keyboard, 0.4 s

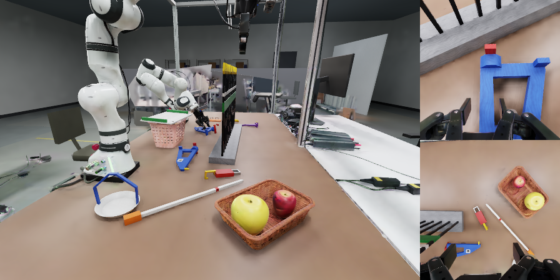R 115 -72 752, -3 100 0, -15 0 -99, 88. L -24 422 1587, 53 79 -31, -61 10 -79, 49. Camera 454, 0 32 95, 100 0 0

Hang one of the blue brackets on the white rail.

L> r1 x39
